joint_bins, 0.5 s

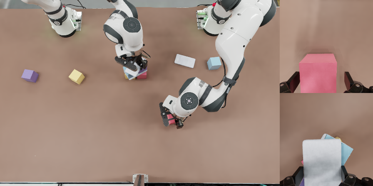R joints 42 23 12 -109 -6 133 88, 366 -19 138, -2 1 -100, -50 -87 0, 73. L joints -11 51 -21 -80 20 127 42, 647 207 39, -3 0 -100, -98 -20 3, 85. Camera 856 27 1053, -33 -2 -94, 0 100 -2

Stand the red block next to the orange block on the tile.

128 128 128 128 128 128 128 98 128 127 128 127 127 127 129 46
